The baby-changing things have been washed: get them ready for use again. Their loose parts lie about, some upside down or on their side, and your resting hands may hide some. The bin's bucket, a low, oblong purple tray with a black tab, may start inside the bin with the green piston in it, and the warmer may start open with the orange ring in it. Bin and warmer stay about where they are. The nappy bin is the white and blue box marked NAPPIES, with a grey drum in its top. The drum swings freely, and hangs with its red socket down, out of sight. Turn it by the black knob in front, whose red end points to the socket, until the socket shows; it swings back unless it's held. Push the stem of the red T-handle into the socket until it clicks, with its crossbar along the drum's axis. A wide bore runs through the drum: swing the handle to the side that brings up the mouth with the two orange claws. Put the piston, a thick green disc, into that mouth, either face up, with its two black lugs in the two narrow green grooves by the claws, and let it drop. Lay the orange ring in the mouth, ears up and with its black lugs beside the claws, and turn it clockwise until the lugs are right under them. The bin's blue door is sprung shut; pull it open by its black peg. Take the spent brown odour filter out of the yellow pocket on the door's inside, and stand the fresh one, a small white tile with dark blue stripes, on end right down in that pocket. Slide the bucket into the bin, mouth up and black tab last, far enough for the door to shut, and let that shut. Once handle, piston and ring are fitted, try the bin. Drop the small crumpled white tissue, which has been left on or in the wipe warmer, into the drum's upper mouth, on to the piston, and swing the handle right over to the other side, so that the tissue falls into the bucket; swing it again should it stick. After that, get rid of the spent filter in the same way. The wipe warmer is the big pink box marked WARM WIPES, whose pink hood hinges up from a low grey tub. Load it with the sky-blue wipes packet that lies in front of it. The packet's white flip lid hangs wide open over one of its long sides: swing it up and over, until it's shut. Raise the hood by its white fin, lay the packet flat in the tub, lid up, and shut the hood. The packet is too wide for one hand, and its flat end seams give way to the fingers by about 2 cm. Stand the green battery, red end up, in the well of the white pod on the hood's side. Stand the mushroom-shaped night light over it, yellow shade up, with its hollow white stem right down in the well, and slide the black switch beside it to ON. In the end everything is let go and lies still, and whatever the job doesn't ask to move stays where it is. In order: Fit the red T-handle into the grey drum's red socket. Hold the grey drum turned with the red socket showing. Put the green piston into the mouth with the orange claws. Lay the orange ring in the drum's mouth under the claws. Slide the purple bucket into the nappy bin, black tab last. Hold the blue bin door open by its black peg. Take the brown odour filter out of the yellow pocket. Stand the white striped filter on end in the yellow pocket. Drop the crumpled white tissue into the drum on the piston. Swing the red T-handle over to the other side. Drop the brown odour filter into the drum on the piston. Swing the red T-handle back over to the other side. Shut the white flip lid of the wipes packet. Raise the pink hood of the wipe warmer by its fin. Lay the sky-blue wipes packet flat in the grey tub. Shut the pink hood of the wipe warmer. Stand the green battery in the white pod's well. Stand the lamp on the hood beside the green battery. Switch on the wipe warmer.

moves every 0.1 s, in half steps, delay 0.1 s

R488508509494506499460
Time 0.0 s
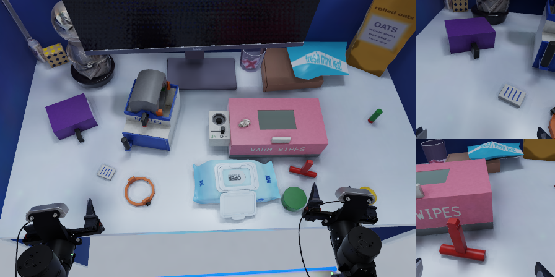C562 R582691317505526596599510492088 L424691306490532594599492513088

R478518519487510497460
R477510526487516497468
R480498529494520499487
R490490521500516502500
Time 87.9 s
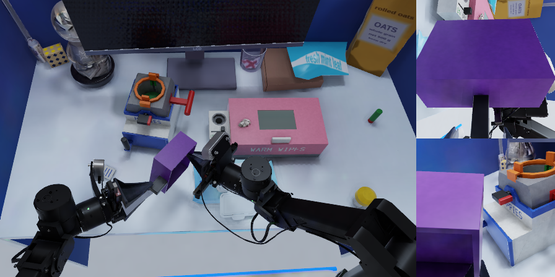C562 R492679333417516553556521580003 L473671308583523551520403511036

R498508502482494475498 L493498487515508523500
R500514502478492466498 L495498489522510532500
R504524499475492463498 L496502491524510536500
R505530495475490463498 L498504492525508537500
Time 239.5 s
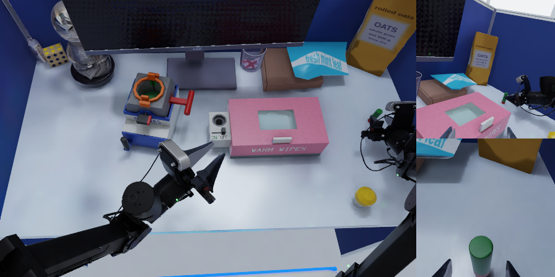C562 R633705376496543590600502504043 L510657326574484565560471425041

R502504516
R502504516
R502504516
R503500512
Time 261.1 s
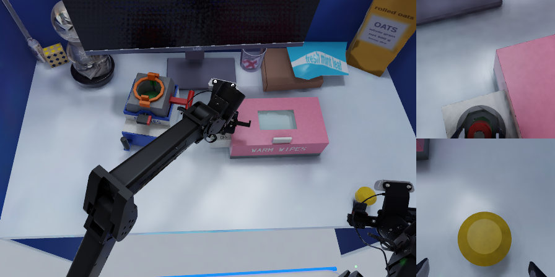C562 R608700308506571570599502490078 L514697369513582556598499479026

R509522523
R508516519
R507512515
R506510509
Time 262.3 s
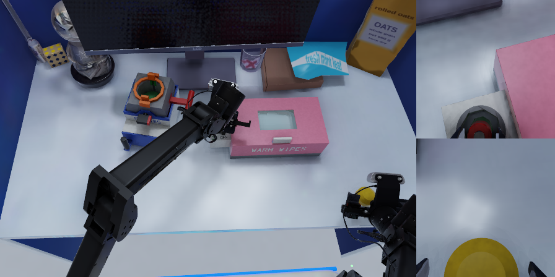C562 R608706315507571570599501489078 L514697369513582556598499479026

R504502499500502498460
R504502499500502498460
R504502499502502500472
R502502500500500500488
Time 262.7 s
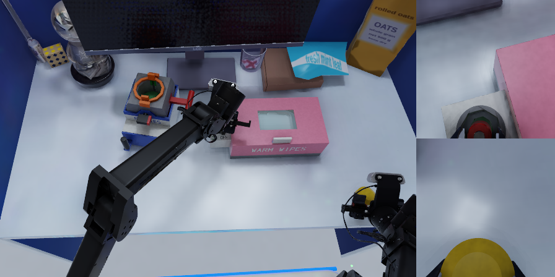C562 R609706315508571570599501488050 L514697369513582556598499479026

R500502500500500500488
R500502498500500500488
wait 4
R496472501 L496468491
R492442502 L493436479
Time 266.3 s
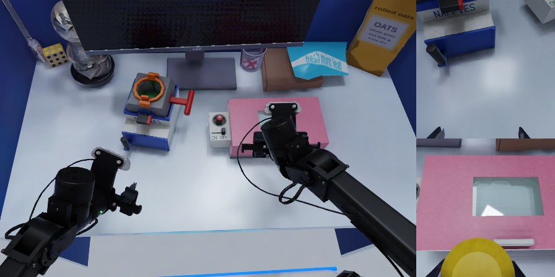C562 R543677344501573569600499499050 L457678315528570566592500461059

R435494547507498503490 L503506495
R435496549507498503490 L502506498
R441496546507500503490 L502504498
R462490533507500503490
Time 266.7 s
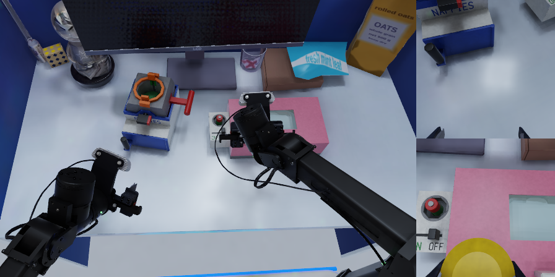C562 R531680352498573568600500503050 L457678315529570566592500460059

R469488527509500502490
R470488529507500503490
R467490528506500501490
R474490522506500501490
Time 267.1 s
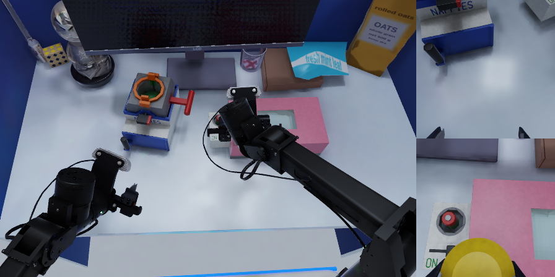C562 R525681356497572569600500504050 L457678315529570565592500460059

R479488517506502501490
R486486518506502501490
R487486515507502503490
R487488515
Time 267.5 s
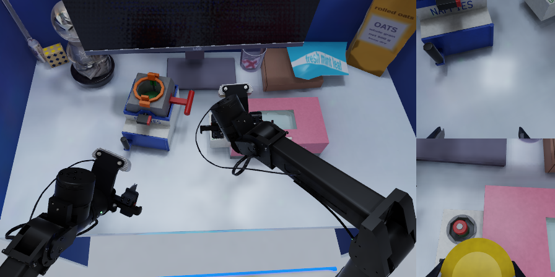C562 R521682359497572569600500505050 L457678315529570565592500460059

R485488516
R485484516
R490482512506502501490
R496482509
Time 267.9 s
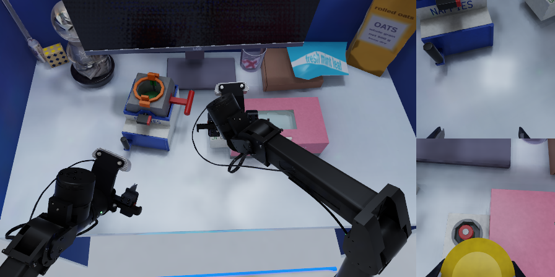C562 R519683360496572569600500505050 L457678315529570565592500460059

R499486504
R499486504
R499486504
R501488504
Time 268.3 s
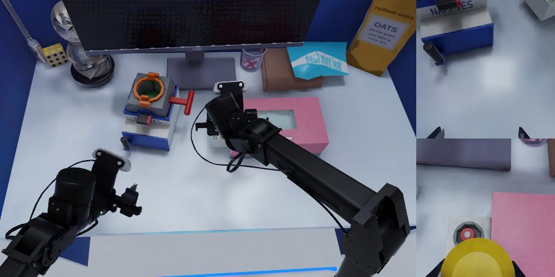C562 R518682361497571570600500505050 L457678315529570565592500460059

R500494502
R500494502
R500494502
R498496500
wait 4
R493502514
R487504525
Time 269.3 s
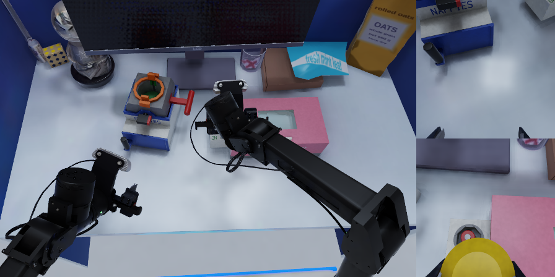C562 R518681362497570571600500504050 L457678315529570565592500460059

R488512527
R493516516
R492514512
R493512514
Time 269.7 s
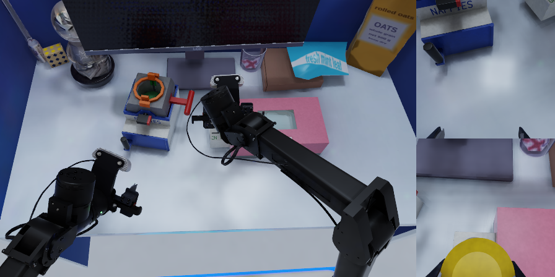C562 R516681366497570572600501503050 L457678315529570565592500460059

R493514514
R493512514
R490512512
R492514512
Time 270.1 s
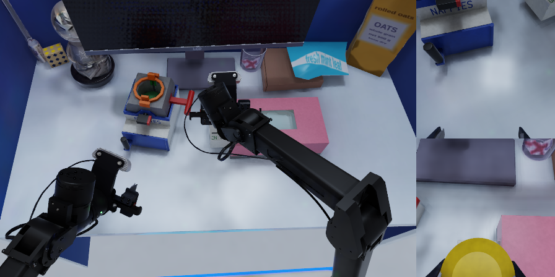C562 R515681369497569572600501503050 L457678315529570565592500460059

R495514505
R498512500
R500512498
R500512498
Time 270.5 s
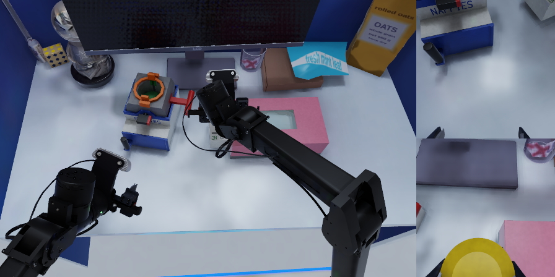C562 R514682370497569572600501503050 L457678315529570565592500460059

R500512498
R500512498
R500510498
R500504500
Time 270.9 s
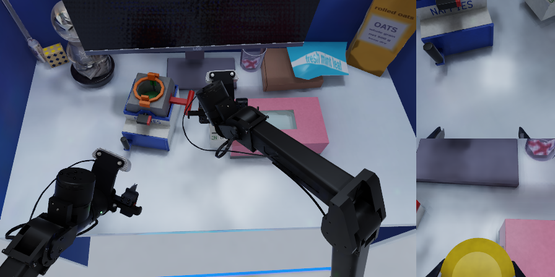C562 R514683370497570571600500504050 L457678315529570565592500460059

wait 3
R500506498
R500512498
R500512498
R498512498
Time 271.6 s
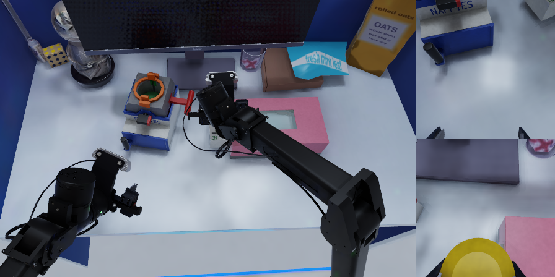C562 R514684369497571570600500504050 L457678315529570565592500460059

R498514500
R498512500
R498512500
R498514500
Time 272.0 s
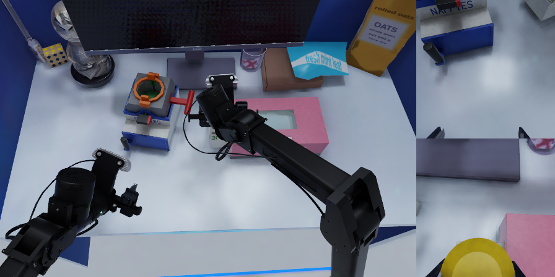C562 R514686369497571571600500504050 L457678315529570565592500460059

R498512500
R498512500
R498514500
R498514500
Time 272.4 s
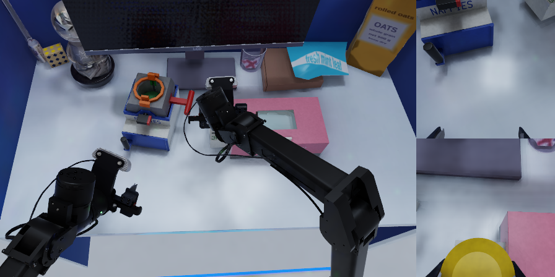C562 R514688369497571571600500504050 L457678315529570565592500460059

R498514500
R498514500
R498514500
R498508500
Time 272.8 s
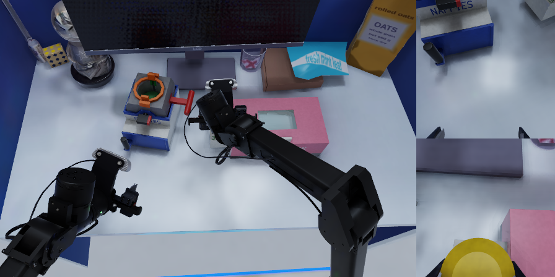C562 R514691369497571571600500504050 L457678315529570565592500460059

hold
hold
hold
R500502500500500502514
R500502500500500502513
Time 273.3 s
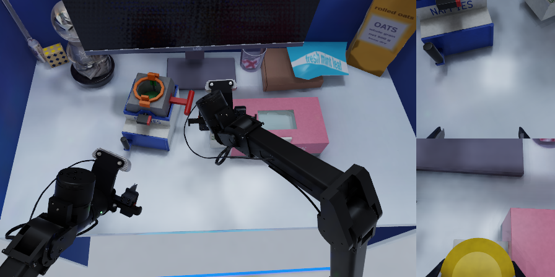C562 R514691369497571571600500504051 L457678315529570565592500460059

R500500500500500502510
hold
hold
hold
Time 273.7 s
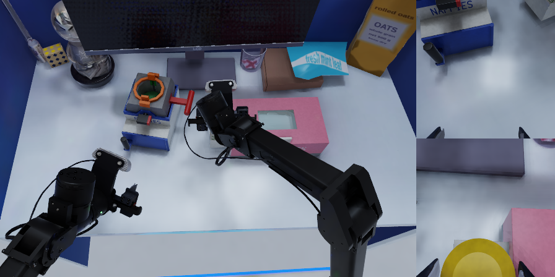C562 R514692369497570571600501504062 L457678315529570565592500460059

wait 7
R501474485
R499446469
R502454452494500499460
R505478448487500497460
R508502463487502495474
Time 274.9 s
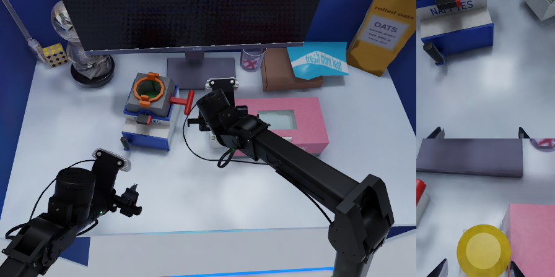C562 R513684364495571570600502505039 L457678315529570565592500460059

R507514468485500497493
R504518470487500499500
R504520470487500499500
R503520475487500499500
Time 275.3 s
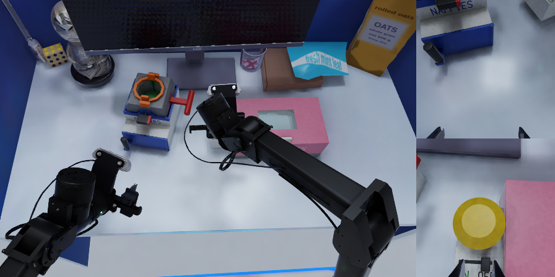C562 R515685358497577564600501505023 L457678315529570565592500460059

R503516479489500498500
R502514481491500498500
R502514481491500498500
R502514481492500500500
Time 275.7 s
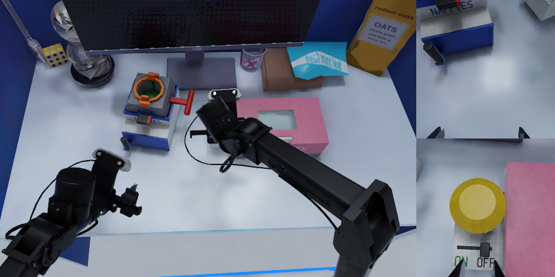C562 R515688355497580560600501505023 L457678315529570565592500460059

R504514483492500500500
R501510487
R500508492
R501506494
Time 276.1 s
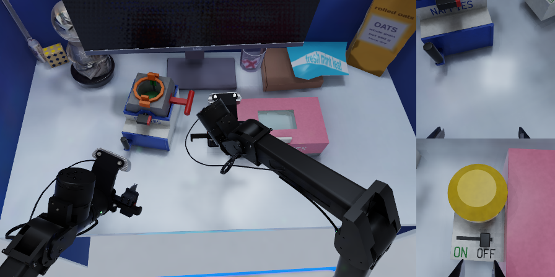C562 R515689353496582558600501505023 L457678315529570565592500460059

R501504494
R501504496
R501504496
R501502496
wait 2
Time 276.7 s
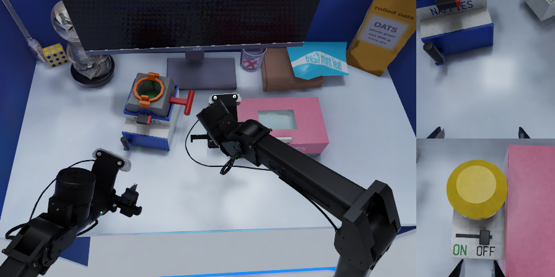C562 R516690353497582557600501505023 L457678315529570565592500460059

hold
hold
R501516512
R501530524
R501542533
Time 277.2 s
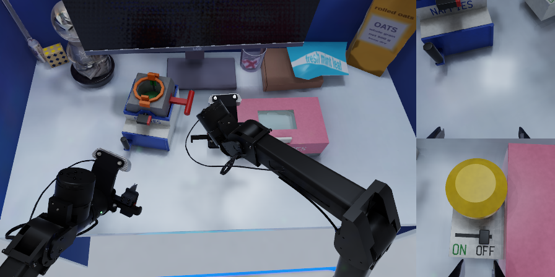C562 R516691353497582557600501504023 L457678315529570565592500460059

R501544533
R497526521
R487514513
R477508507
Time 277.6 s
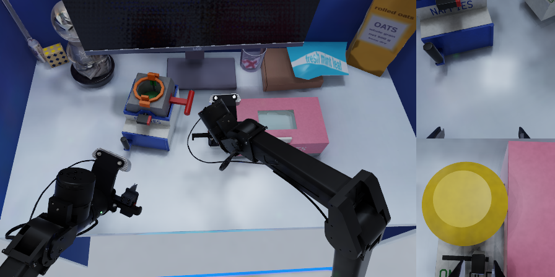C562 R516697357497583556600501504023 L457678315529570565592500460059

R473506506
R474502504
R478502503
R484502504
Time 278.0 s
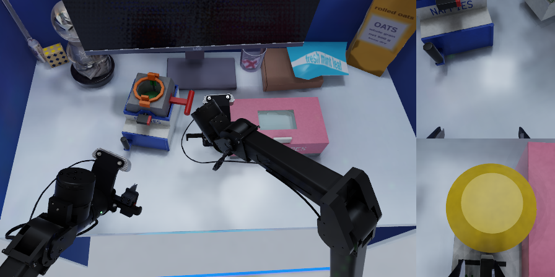C562 R512698358497583556600500505023 L457678315529570565592500460059

R486502503
R484502504
R480502502
R480500502
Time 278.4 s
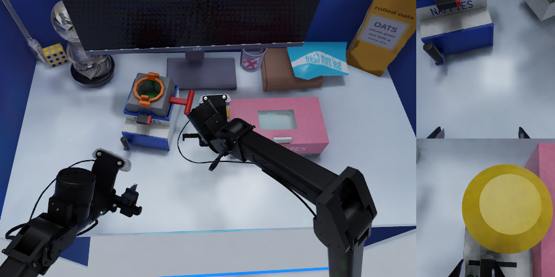C562 R510698358497583556600500504023 L457678315529570565592500460059

R486500503
R493502504
R495502503
R495502503
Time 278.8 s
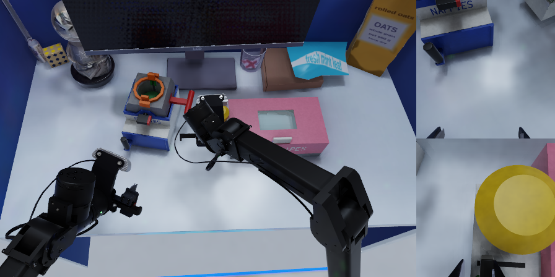C562 R509698358497583556600500504023 L457678315529570565592500460059

R495500503
R495502503
R495500503
R495500503
R494500501
R494500501
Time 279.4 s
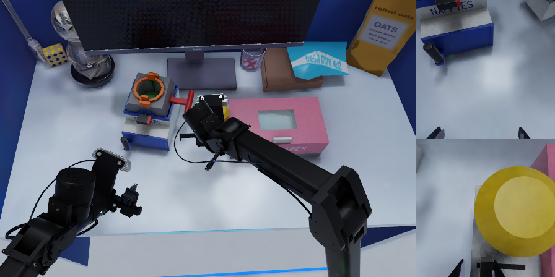C562 R509698358498582557600500504023 L457678315529570565592500460059

R496500501
R496500501
R494500501
R496498501
R496498501
R496498501
R496498501
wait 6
R506490492
R517480486
R527454465504498499500
R535432447505498497500
R553438445513496495538
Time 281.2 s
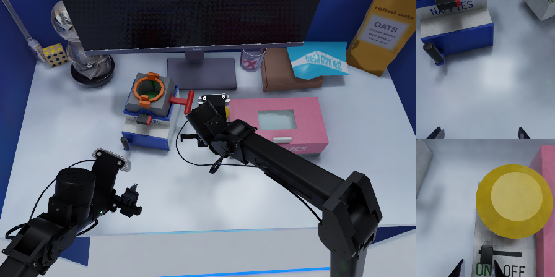C562 R508692355492581558600505506023 L457678315529570565592500460059

R577460452516496490538
R579476468516498488525
R578472472518496490506
R577472470518496490500
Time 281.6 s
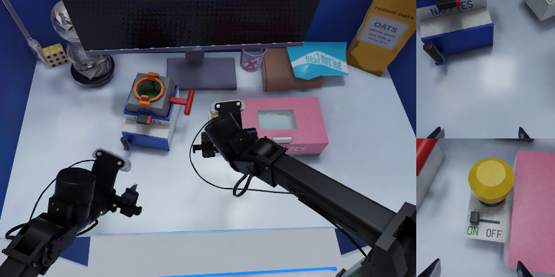C562 R516683346486575565599506514060 L457678315529570565592500460059

R573474471518496490500
R554486484512500491500
R548494487508502490500
R547498483506502490500
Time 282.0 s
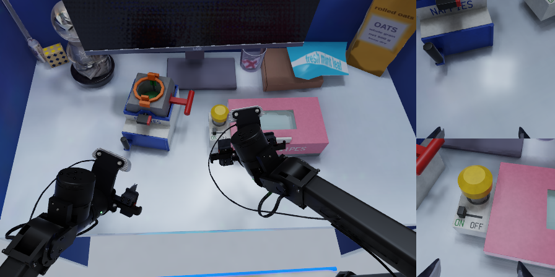C562 R523677341481567572598506520060 L457678315529570565592500460059

R549496483506502490500
R544498486506502490500
R541502489504504489500
R537506492502504489500
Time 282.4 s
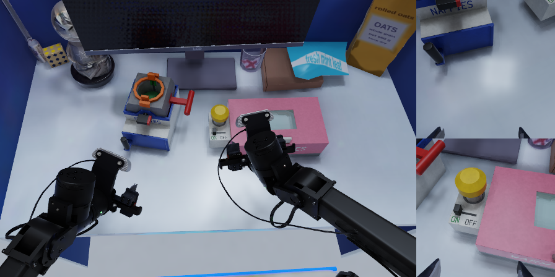C562 R527674338479563575597505523060 L457678315529570565592500460059

R537506492502504491500
R537506492502504491500
R537506490502506491500
R533508493500506490500
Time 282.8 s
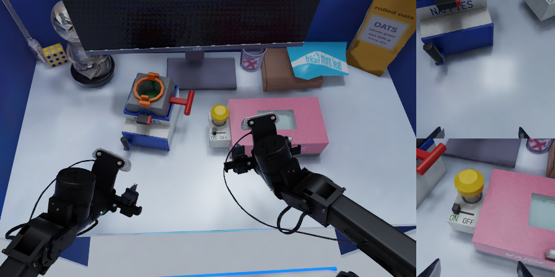C562 R529672337477561576597505525060 L457678315529570565592500460059

R530512495498506490500
R526516498497508488500
R526516498497508488500
R526516498497508488500
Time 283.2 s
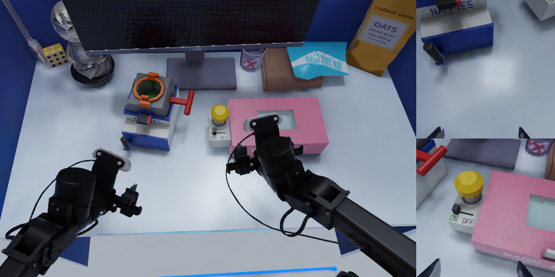C562 R530671336477560577597505526060 L457678315529570565592500460059

R528516498497508488500
R522514499496506491500
R514508499497504495500
R506504501
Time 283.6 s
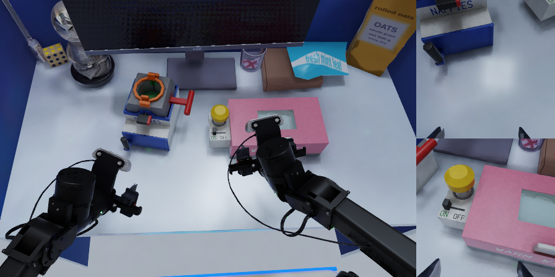C562 R533673336481562576597501523060 L457678315529570565592500460059

R502500500
hold
hold
hold
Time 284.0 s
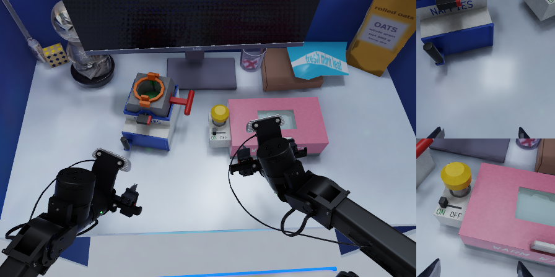C562 R533674336482562576597500522060 L457678315529570565592500460059

hold
hold
hold
hold
